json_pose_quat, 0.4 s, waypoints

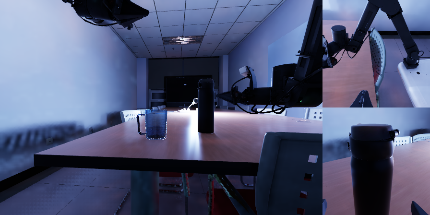R 511 -235 145, 69 72 3, 72 -69 -2, 86. L 312 47 345, -19 -95 -24, -98 20 1, 0. Camera -63 -7 118, 100 2 -2, 2 -100 0
{"right": {"position": [0.511, -0.235, 0.145], "rotation": [0.287, -0.643, -0.269, -0.657], "gripper": 0.086}, "left": {"position": [0.312, 0.047, 0.345], "rotation": [0.480, 0.502, -0.607, 0.388], "gripper": 0.000}}

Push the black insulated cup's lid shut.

{"done": true}
